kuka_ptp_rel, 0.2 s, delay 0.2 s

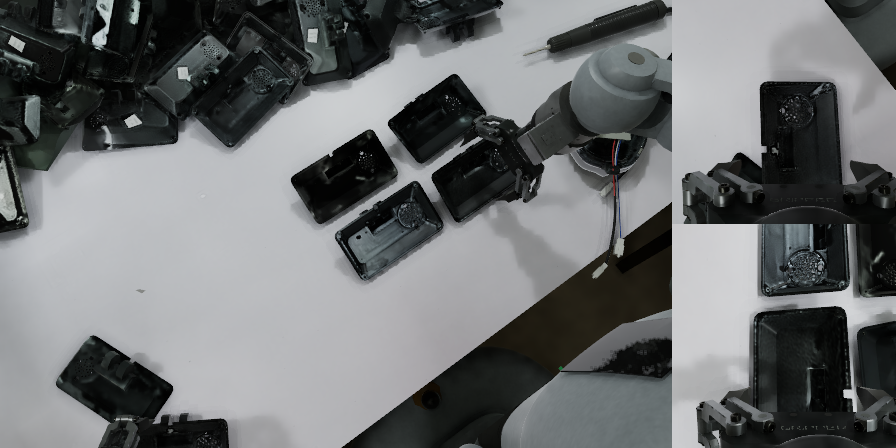R joints -57 37 -4 119 -27 -36 -67, 363 -188 23, 25 25 -94, 97 0 26, 97. L joints 107 50 8 -111 -4 -25 -14, 276 425 75, 12 -31 -94, -81 52 -27, 100. Camera 162 222 947, 27 -18 -95, -57 -82 0

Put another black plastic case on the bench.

R: PTP_REL {A1 -0.51, A2 0.45, A3 0.68, A4 0.02, A5 -0.43, A6 0.17, A7 -0.49}
R: GRIP(101.8)
L: PTP_REL {A1 -0.23, A2 -0.35, A3 0.05, A4 0.06, A5 0.20, A6 -0.03, A7 0.25}
L: GRIP(101.5)
